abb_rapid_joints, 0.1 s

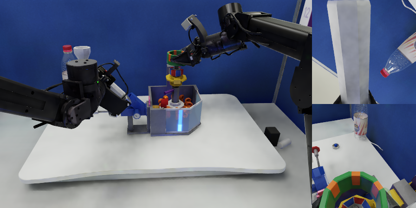R joints 9 115 117 -36 -49 -30, 510 -86 235, 40 83 -38, 90 -43 0, 58. L joints -27 89 52 34 -27 135, 454 143 197, 100 -4 -9, -4 72 -69, 24. Camera -209 29 465, 88 -6 -48, -7 -100 0
T_ROB_R: MoveAbsJ [9.5,115.1,117.0,-36.1,-48.9,-29.7], vmax, fine, tool0;
T_ROB_R: g_MoveTo 57.9;
T_ROB_L: MoveAbsJ [-26.9,89.0,51.7,33.9,-27.1,135.5], vmax, fine, tool0;
T_ROB_L: g_MoveTo 24.0;

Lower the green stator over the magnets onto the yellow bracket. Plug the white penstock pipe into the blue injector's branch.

T_ROB_R: g_MoveTo 17.3;
T_ROB_L: MoveAbsJ [-26.9,91.7,51.4,42.7,-29.0,137.7], vmax, fine, tool0;
T_ROB_L: g_MoveTo 0.0;
